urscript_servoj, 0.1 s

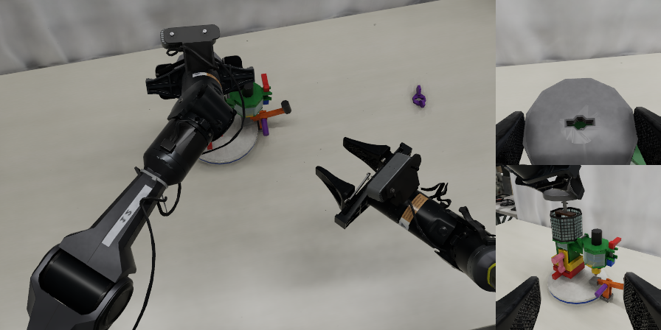R joints -9 84 -25 -56 -57 30, 338 -176 214, 76 63 -17, 64 -77 0, 60. L joints -38 128 -120 37 52 -52, 521 20 233, 75 2 -66, 2 -100 -1, 80. Camera -6 9 986, 42 -5 -91, -13 -99 0
servoj([-0.1517, 1.4729, -0.4288, -0.9736, -0.9929, 0.5150]) # right
rq_move(103) # right
servoj([-0.6632, 2.2265, -2.0995, 0.6480, 0.9130, -0.9089]) # left
rq_move(51) # left

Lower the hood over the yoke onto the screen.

rq_move(100) # right
servoj([-0.6629, 2.2272, -2.0768, 0.6594, 0.8887, -0.9269]) # left
rq_move(156) # left
